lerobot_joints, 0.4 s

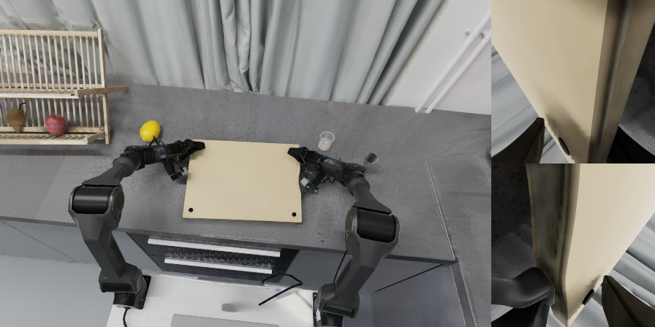R joints -7 106 -64 88 49 118, 453 -176 54, 58 69 -44, -16 63 76, 41. L joints 4 106 -63 -90 50 -120, 444 158 52, 55 -72 -43, 16 60 -79, 42. Camera -126 -37 883, 53 3 -85, 9 -100 2
{"right_j1.pos": -6.7, "right_j2.pos": 106.4, "right_j3.pos": -63.5, "right_j4.pos": 88.4, "right_j5.pos": 49.2, "right_j6.pos": 118.2, "right_grip.pos": 41, "left_j1.pos": 4.5, "left_j2.pos": 106.1, "left_j3.pos": -62.7, "left_j4.pos": -89.5, "left_j5.pos": 50.5, "left_j6.pos": -120.0, "left_grip.pos": 42}

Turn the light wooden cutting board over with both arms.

{"right_j1.pos": -4.2, "right_j2.pos": 104.8, "right_j3.pos": -61.9, "right_j4.pos": 85.0, "right_j5.pos": 42.9, "right_j6.pos": 115.0, "right_grip.pos": 37, "left_j1.pos": 1.9, "left_j2.pos": 104.4, "left_j3.pos": -61.8, "left_j4.pos": -86.1, "left_j5.pos": 42.0, "left_j6.pos": -115.5, "left_grip.pos": 38}
